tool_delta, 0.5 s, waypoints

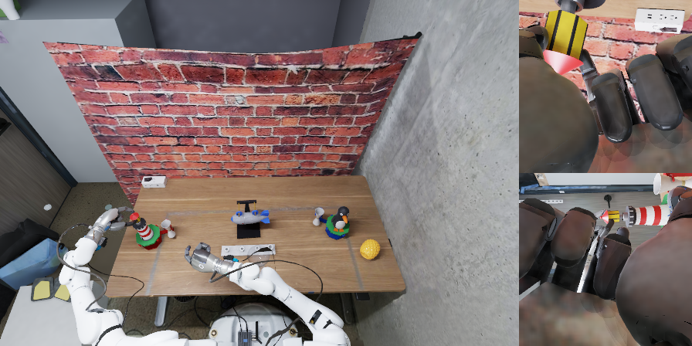R -277 1073 497, -29 29 91, 86 50 11, 49, tips -71 -134 230, -66 -195 230, -30 -140 134, -6 -137 140, 10 -146 127. L -611 1092 659, 56 76 33, -45 -5 89, 32, tips -60 150 218, -60 194 219, -28 154 120, -7 157 116, 12 162 110. Camera 1339, -1 76 65, 100 1 0

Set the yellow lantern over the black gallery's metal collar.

R500500500500500500502t500500500m500500500l500500500 L509488509481495516468t500499500i500499500m500500500
